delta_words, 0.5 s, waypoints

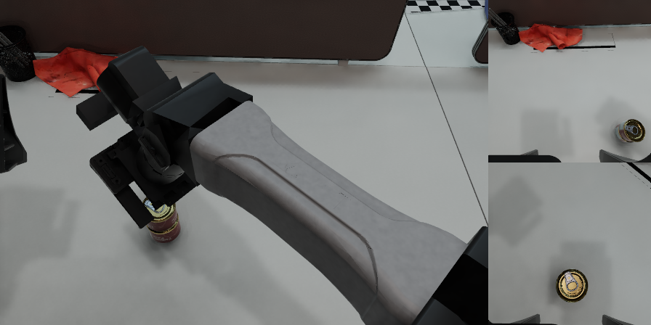R -109 468 302, -39 84 38, 70 0 72, 74. L -302 360 295, 5 69 72, 100 0 -7, 73. Camera 603, 0 78 62, 100 0 0

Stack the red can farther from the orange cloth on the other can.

R right 5 up 6 near 5 tipaway 0 L right 0 tipaway 0
